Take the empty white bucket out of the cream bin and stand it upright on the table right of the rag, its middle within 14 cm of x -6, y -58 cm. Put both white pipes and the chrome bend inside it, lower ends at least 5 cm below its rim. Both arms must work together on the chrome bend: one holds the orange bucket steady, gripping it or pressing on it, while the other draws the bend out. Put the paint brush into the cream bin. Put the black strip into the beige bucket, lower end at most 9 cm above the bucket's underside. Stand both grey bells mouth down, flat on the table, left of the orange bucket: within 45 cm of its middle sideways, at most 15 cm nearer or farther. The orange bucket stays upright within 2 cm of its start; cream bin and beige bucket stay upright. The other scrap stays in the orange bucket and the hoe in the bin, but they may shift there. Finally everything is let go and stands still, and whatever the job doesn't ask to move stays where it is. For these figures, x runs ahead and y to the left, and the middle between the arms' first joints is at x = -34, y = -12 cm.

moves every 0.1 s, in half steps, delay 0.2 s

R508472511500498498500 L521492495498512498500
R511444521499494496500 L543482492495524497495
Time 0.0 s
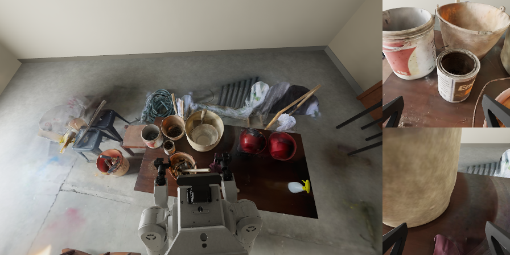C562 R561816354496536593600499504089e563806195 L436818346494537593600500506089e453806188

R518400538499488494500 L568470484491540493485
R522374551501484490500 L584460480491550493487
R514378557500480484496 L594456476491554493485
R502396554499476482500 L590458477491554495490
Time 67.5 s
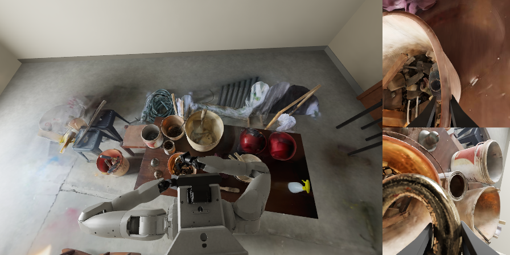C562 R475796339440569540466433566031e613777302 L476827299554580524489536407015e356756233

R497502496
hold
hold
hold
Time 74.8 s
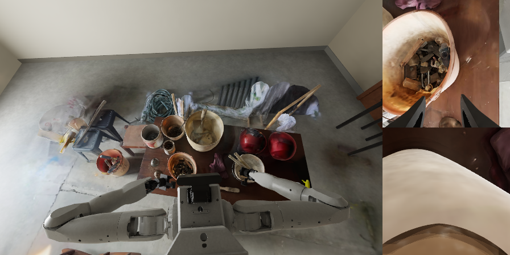C562 R606840319494594534406483529044e666714245 L459802295553582523489534407039e345714231

hold
hold
R503474490
R503446481
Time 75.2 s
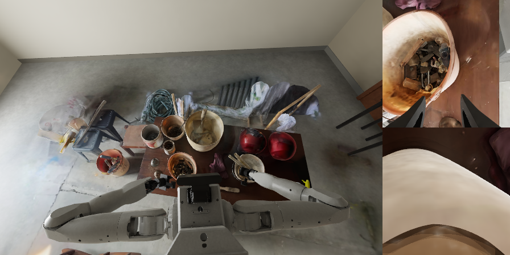C562 R606840319493594534406483529046e666713244 L459802295553582523489534407039e345714231

R509416480
R516400488
R512392498
R508394503
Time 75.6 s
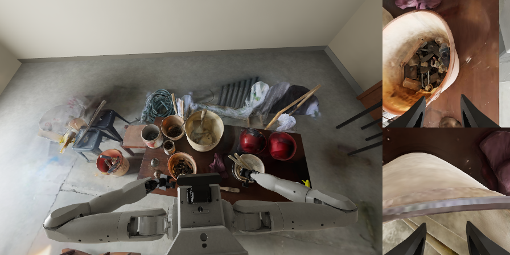C562 R606830315493594533406483529046e666704241 L459802295553582523489534407039e345714231

R507420503
R505442503e488444486
R502470502e493468497
R501494496
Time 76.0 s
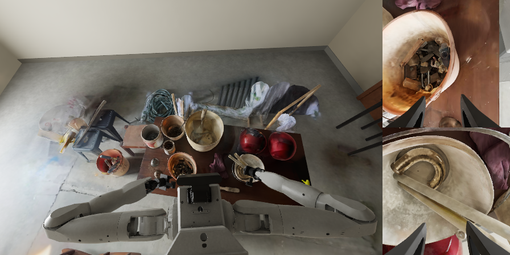C562 R607811315494594534406483529046e664689235 L459802295553582523489534407039e345714231

R503504492
hold
hold
hold
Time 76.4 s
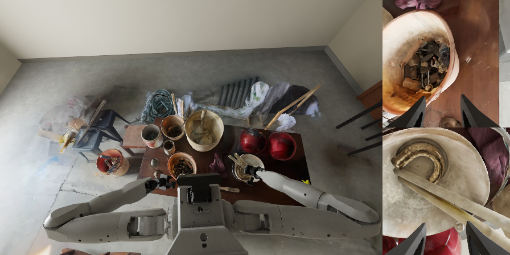C562 R607809316493593535406483529046e663685235 L459802295553582523489534407039e345714231

hold
hold
hold
hold
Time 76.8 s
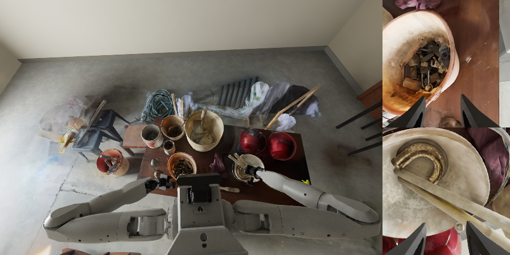C562 R607809316493594535406483529046e663685235 L459802295553582523489534407039e345714231

hold
hold
hold
hold
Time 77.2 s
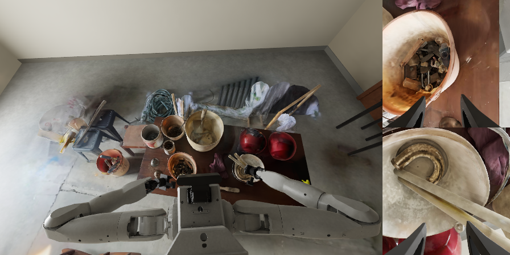C562 R607809316493594535406483529046e663685235 L459802295553582523489534407039e345714231

hold
hold
